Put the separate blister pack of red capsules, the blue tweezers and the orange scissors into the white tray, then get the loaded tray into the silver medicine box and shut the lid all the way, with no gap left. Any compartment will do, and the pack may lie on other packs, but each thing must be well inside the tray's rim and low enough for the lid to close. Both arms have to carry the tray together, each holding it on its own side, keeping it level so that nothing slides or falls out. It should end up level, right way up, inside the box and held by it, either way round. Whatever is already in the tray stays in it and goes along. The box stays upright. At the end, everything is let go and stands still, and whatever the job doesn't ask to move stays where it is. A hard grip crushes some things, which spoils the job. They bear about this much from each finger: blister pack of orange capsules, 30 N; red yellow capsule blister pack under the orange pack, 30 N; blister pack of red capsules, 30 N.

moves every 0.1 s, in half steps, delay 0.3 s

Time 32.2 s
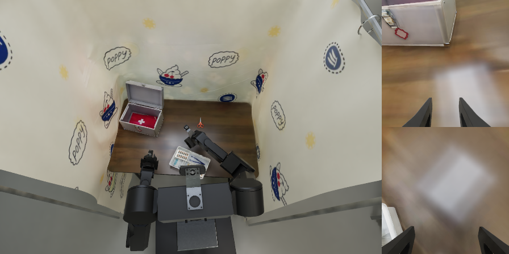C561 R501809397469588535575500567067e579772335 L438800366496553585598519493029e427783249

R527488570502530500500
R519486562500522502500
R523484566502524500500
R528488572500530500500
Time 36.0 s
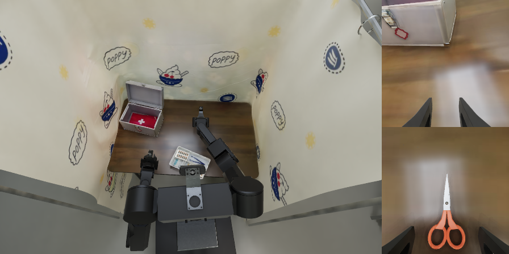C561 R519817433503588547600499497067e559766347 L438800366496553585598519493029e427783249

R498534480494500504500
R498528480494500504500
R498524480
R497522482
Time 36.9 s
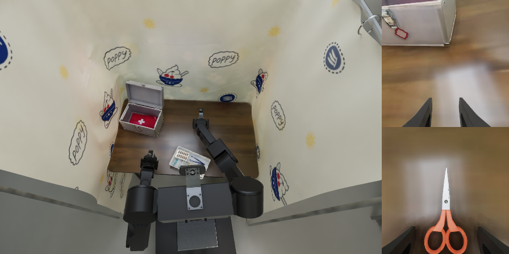C561 R519822432503589546600499497062e558767347 L438800366496553585598519493029e427783249

R502504496500500500493
R500504496500500500493
R502504496500500500493
R504504498498500498493
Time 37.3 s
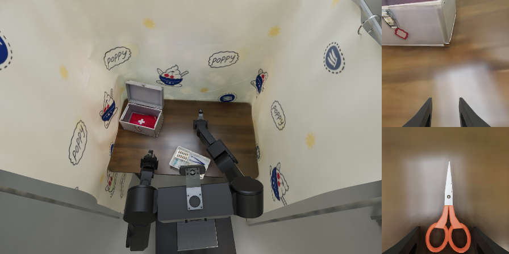C561 R518822431501589546600500498050e558768346 L438800366496553585598519493029e427783249

R502504498498500498493
R502504498500500500495
R504504498500500500495
R502504498498500500506
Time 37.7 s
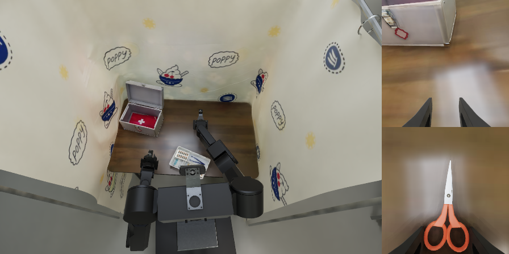C561 R518822431501589546600500498046e558768346 L438800366496553585598519493029e427783249

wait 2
R502502498
R502502498
R500486498
R500468498
R502438506
R503412514508498499500
R498392522512498499500
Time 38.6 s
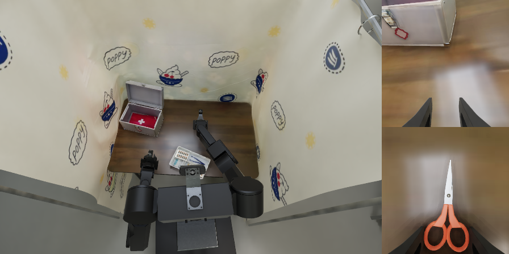C561 R518822429501591542600501497046e559768346 L438800366496553585598519493029e427783249

R492388525514496499500
R492414529514496499500
R495434534516498499500
R500456526512498499500
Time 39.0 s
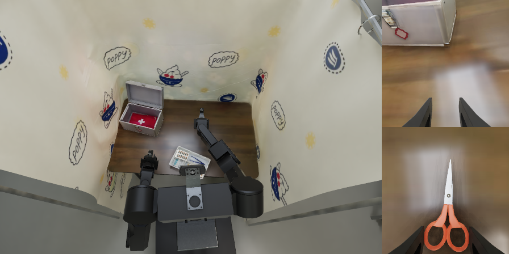C561 R519812426502592539600500496046e562767346 L438800366496553585598519493029e427783249

R500464522510498499500
R500466522508498499500
R498466520508498499500
R500468520508500499500
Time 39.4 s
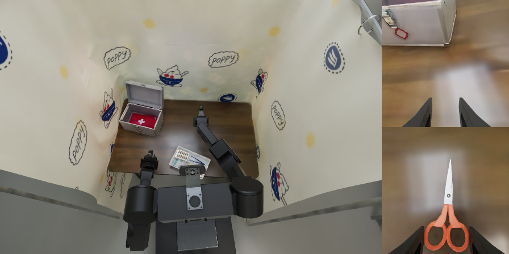C561 R518808428501591541600500496046e562766347 L438800366496553585598519493029e427783249

R499476514506500498500
R500492506
hold
hold
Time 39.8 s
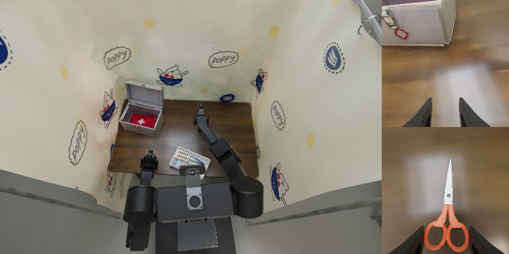C561 R518804430502590545600500497046e563765348 L438800366496553585598519493029e427783249

hold
R498502496500498500500e502502498
R493506487498492502500e505508490
R486514475496484506500e510518481
R479524456491478509500e515530467
R481540434487474511500e520542449
R480544420485468513500e525548440
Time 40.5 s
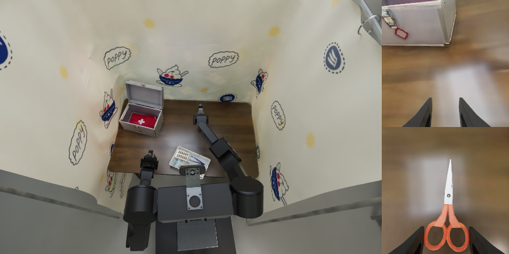C561 R515803429497589545600500506046e564767346 L438800366496553585598519493029e427783249

R481536410487464513500e527548432
R483526404491462513500e528548426
R488520397493460513500e530548420
R497516391493458509500e531544416
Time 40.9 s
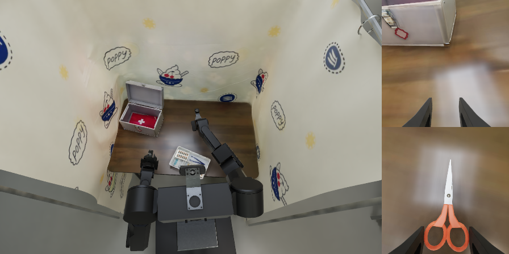C561 R511808417484592536596506529046e567773338 L438800366496553585598519493029e427783249

R503508390497458508500e531540412
R509502388499460508500e533536410
R517500387502460506500e533530408
R524496394504462502500e531524410
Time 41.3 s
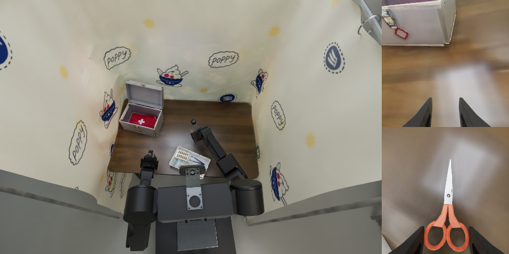C561 R509811397470592525580511559046e573780324 L438800366496553585598519493029e427783249

R528492398506464500500e529520414
R527490406508468501500e526514420
R529492414506472498500e524510426
R528492426506476498500e519506435
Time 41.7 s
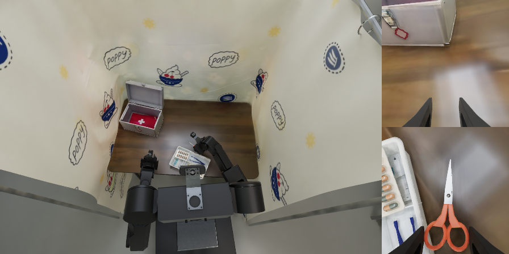C561 R512810376463591518558508581046e579785309 L438800366496553585598519493029e427783249

R523490442506482498500e516504447
R520494453502488498500e513502457
R513498467500492500500e508502469
R509502483e504502478
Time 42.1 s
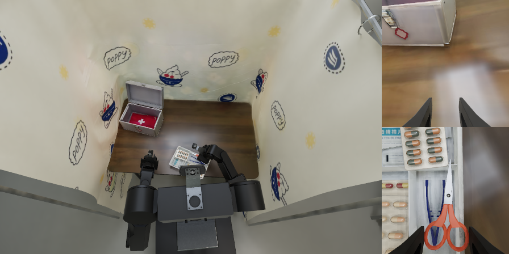C561 R517808363463592516541500591046e582786299 L438800366496553585598519493029e427783249

R507504489
R505506488
R503506488
R503506488
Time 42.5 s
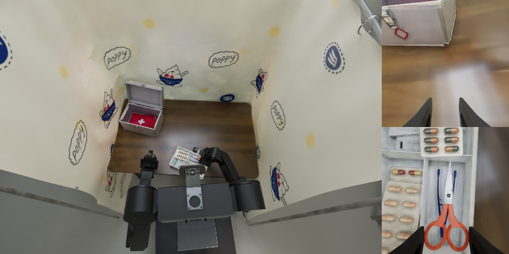C561 R518807360463592516537499593046e584787295 L438800366496553585598519493029e427783249

R503506488
R503504490
R500500496
hold
hold
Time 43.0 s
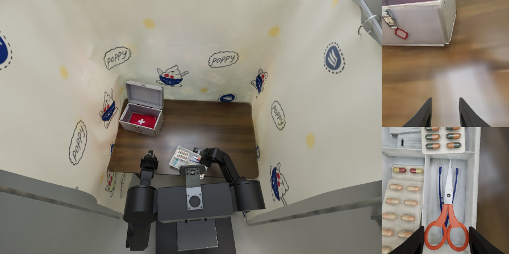C561 R518808359463592515538500593046e584787294 L438800366496553585598519493029e427783249

hold
R500510498500500500507
R502518498
R506524498e537484513
R508520501e546480524
R512524499499494492500
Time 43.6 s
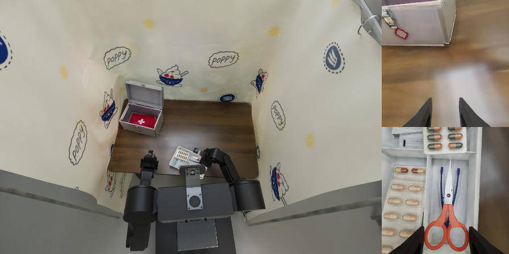C561 R517808358460590516538501592046e586786294 L438800366496553585598519493029e427783249

R499516508
R495516512
R497516510e524484528
R499512510e524484528
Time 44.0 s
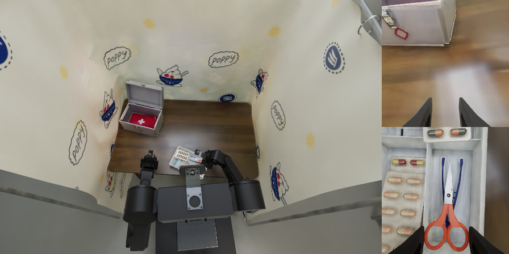C561 R519812357461591514538502593046e591784295 L438800366496553585598519493029e427783249

R509506511503496492500
R503500514
R501500514
R501500514
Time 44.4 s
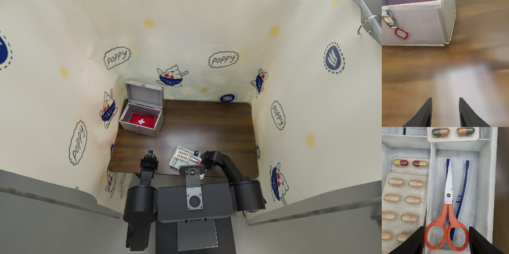C561 R519814356461591514537502593046e593783296 L438800366496553585598519493029e427783249

R501498514
R499500510
R500502504
hold
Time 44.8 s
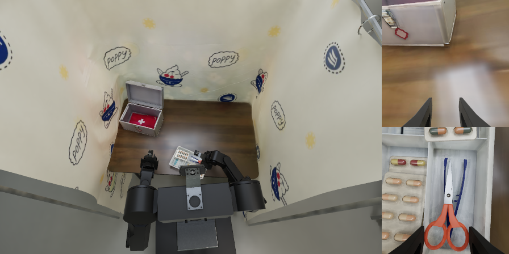C561 R519813358462591514537501593046e593782297 L438800366496553585598519493029e427783249

hold
hold
hold
hold
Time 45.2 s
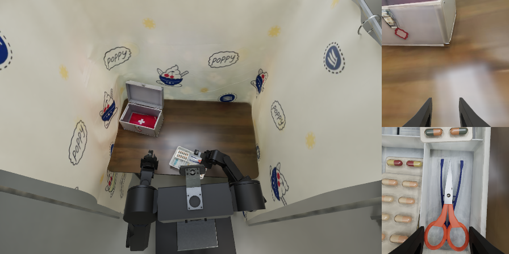C561 R519813358462591515537500593046e593782298 L438800366496553585598519493029e427783249

hold
R500500502500500500514
R500500500500500500507
hold
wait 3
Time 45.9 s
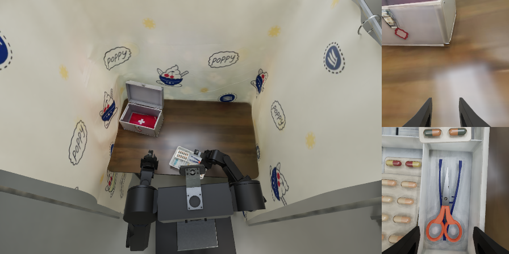C561 R519813358462591515537500593053e593782298 L438800366496553585598519493029e427783249

hold
R493488509500508500495 L520502496496502504500
R488476519500518500495 L541504491489506509500
R478462530502526504495 L569500487487512511500
R471454540506528506495e472508526 L583496488489512511500
R479460538506524504495e487498533 L573494494491510507500
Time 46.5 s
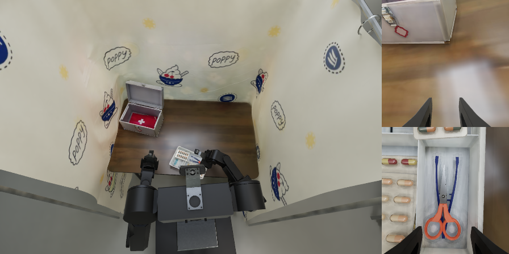C561 R520814359466593515543501590048e591783299 L440802365494557582597523491029e428784249

R484466531506518500495 L571494494489512507500
R482470527502522500495 L569494495489512515500
R474470522502520504495 L570488500493510509500
R478472518504510506495e496494528 L566494503494510506500
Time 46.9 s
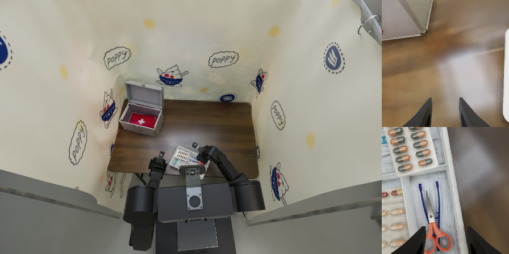C561 R516808367470593524562500579040e585785302 L454804360493567574592533479029e433786251

R495484508502502502495e524484528 L550498504493508508500
R504494500502494498495 L544500505496508506500
R500494498 L540500505496506506500
R494494496 L532504505496504506500
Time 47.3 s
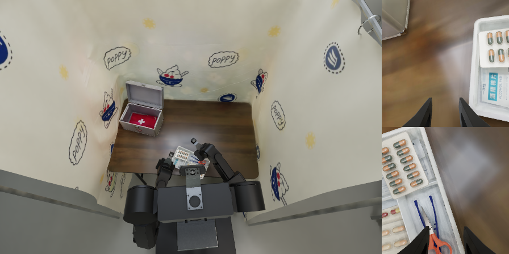C561 R514805370471592526567500574033e583785305 L464804359493571570589537472029e437788254

R496494496e525484520 L525508510496504504500
R498496498e530480524 L515510511496504504500
R506496502 L509512513496504506500
R498496502 L511512513496506506500
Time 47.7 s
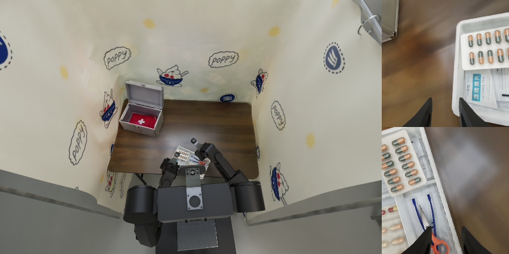C561 R512804369469592526567502574031e585783307 L469806358492573568587539468029e440788256

R496498500 L513512513496506506500
R496500498e522482524 L509508511496504506500
Re522482524 L507504509
R508500501 L505498508
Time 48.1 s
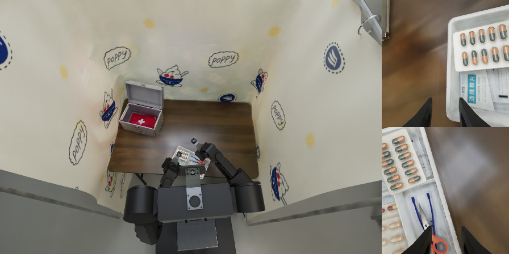C561 R514804370471592527566499575031e588781310 L470808359491576565584540464029e440789259

R504502502 L505498508
L505498508
L505498508
L504498506
